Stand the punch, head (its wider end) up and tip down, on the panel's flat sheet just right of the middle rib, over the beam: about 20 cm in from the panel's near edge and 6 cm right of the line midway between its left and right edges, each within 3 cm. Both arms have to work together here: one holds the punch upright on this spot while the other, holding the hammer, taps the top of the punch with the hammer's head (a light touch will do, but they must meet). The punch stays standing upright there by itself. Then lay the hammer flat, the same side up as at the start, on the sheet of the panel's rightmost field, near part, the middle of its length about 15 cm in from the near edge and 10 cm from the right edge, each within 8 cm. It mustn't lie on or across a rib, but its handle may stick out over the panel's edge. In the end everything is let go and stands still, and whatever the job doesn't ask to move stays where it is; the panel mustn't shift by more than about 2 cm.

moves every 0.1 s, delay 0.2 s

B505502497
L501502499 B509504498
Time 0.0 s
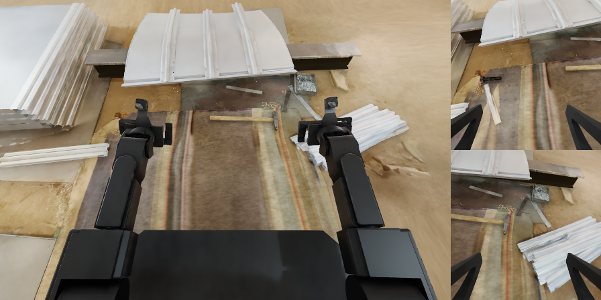C560 R572631354509552585599484499099e577609236 L439632353492552585599514500099e431609235

L501502499 B514505498
B518507498
B519507498
B520508498
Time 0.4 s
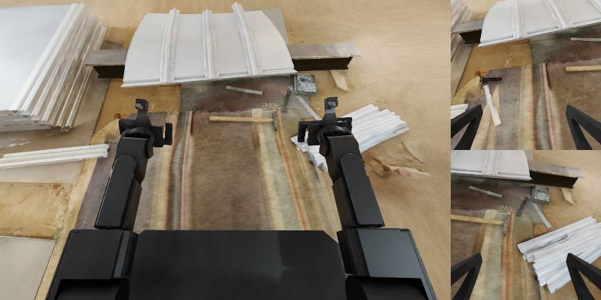C560 R572631354509552585599484499099e577609236 L439632353492552585599514500099e431609235

B520508498
B519508498
B519508498
B519507498
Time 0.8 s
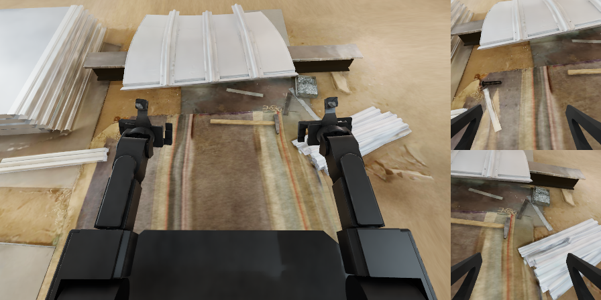C560 R572631354509552585599484499099e577609235 L439632353492552585599514500099e431609235

B519507498
B519507498
B519507498
B519508498
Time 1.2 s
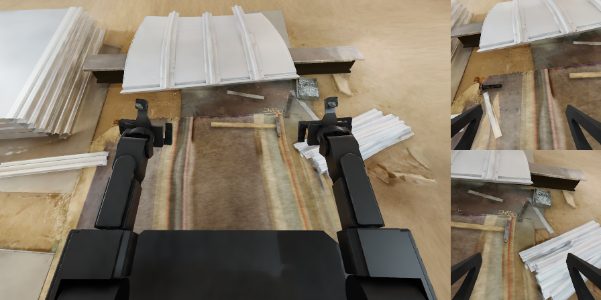C560 R572631354509552585599484499099e577609236 L439632353492552585599514500099e431609235

B519508498
B519508498
B520508498
B520508498
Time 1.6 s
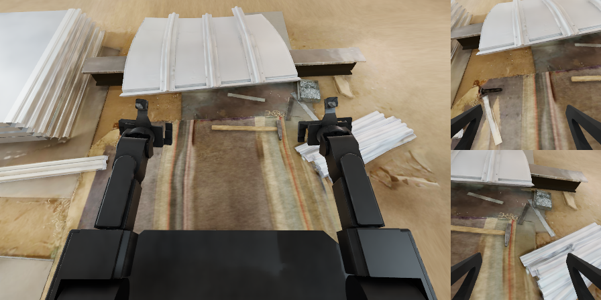C560 R572631354509552585599484499099e577609236 L439632353492552585599514500099e431609235

B520508498
B519508498
B519507498
B519507498
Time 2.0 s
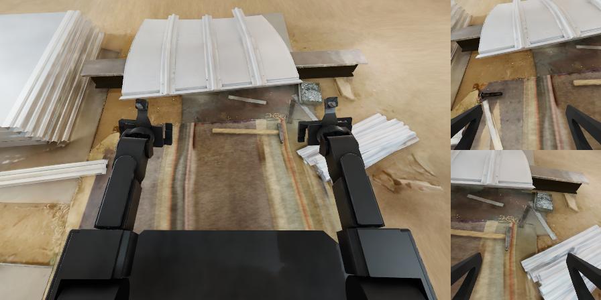C560 R572631354509552585599484499099e577609235 L439632353492552585599514500099e431609235

B519507498
B519508498
B519508498
B519508498
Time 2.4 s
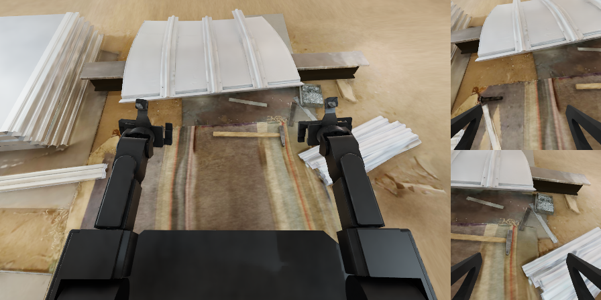C560 R572631354509552585599484499099e577609236 L439632353492552585599514500099e431609235

B519508498
B519507498
B520507498
B520507498
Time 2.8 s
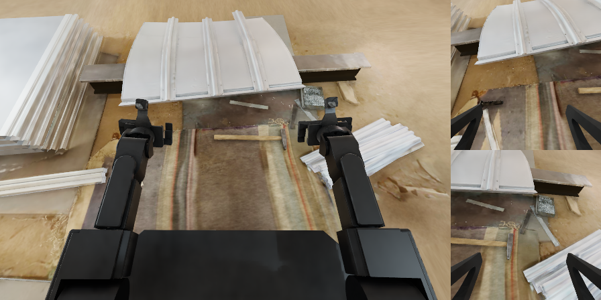C560 R572631354509552585599484499099e577609236 L439632353492552585599514500099e431609235

B520508498
B519508498
B519508498
B519508498
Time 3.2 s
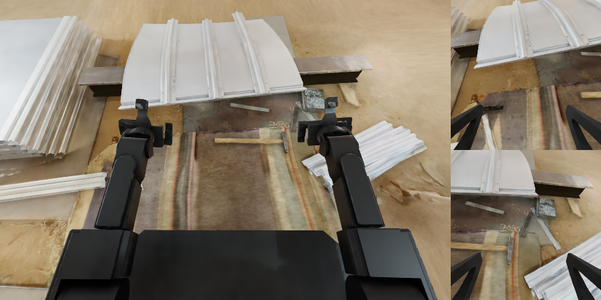C560 R572631354509552585599484499099e577609235 L439632353492552585599514500099e431609235

B519508498
B519508498
B519508498
B519507498
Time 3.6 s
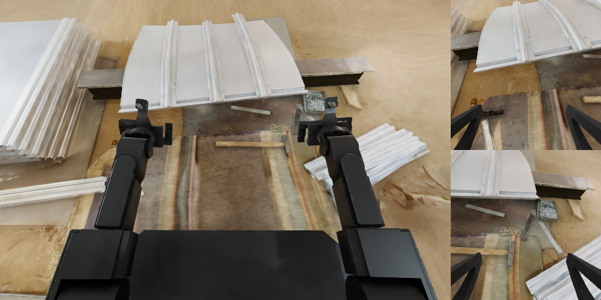C560 R572631354509552585599484499099e577609236 L439632353492552585599514500099e431609235

B519507498
B519507498
B519508498
B519508498
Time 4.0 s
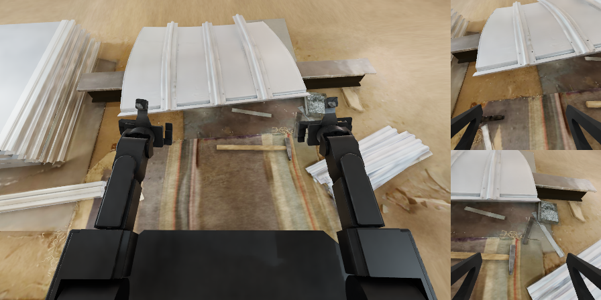C560 R572631354509552585599484499099e577609236 L439632353492552585599514500099e431609235

B519508498
B520508498
B520508498
B520508498
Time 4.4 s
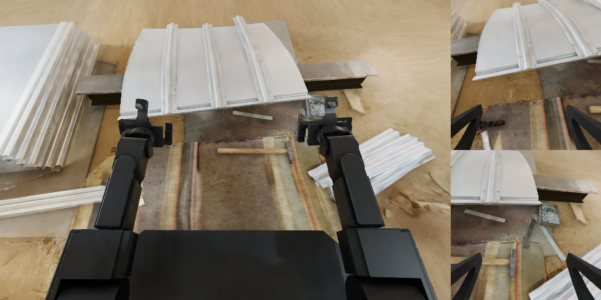C560 R572631354509552585599484499099e577609236 L439632353492552585599514500099e431609235

B519508498
B519507498
B519507498
B519507498
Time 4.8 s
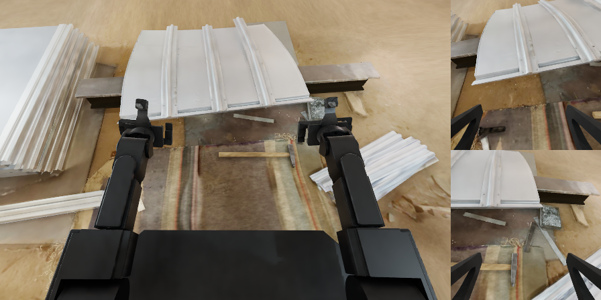C560 R572631354509552585599484499099e577609236 L439632353492552585599514500099e431609235

B519508498
B519508498
B519508499
B519508499
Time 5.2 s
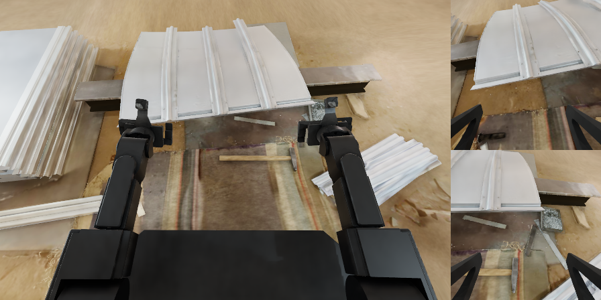C560 R572631354509552585599484499099e577609236 L439632353492552585599514500099e431609235

B519507498
B519507498
B519507498
B519508498
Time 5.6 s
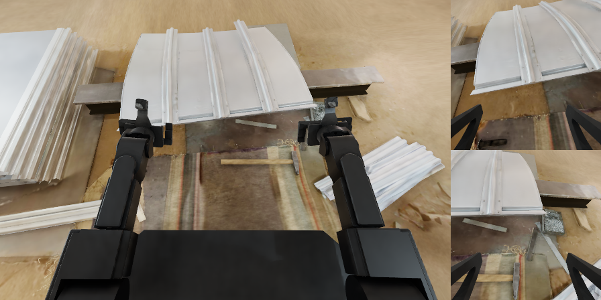C560 R572631354509552585599484499099e577609236 L439632353492552585599514500099e431609235

B519508498
B520508498
B520508498
B520508498
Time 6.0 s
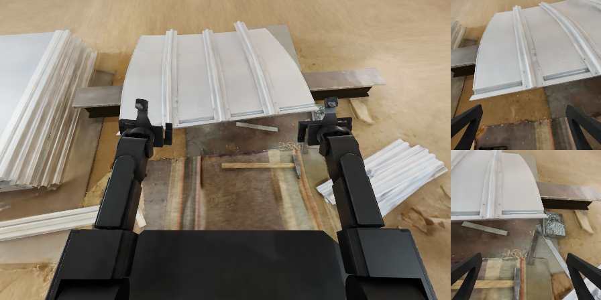C560 R572631354509552585599484499099e577609236 L439632353492552585599514500099e431609235

B519508498
B519508498
B519507498
B519507498
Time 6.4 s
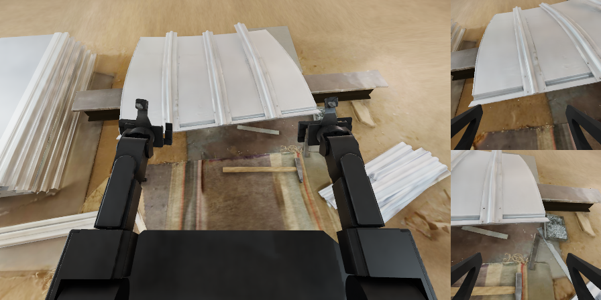C560 R572631354509552585599484499099e577609236 L439632353492552585599514500099e431609235

B519507498
B519508498
B519508498
B519508498
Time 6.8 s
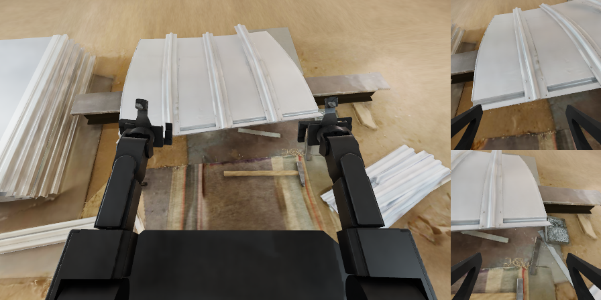C560 R572631354509552585599484499099e577609236 L439632353492552585599514500099e431609235

B519508498
B519508498
B519508498
B519508498
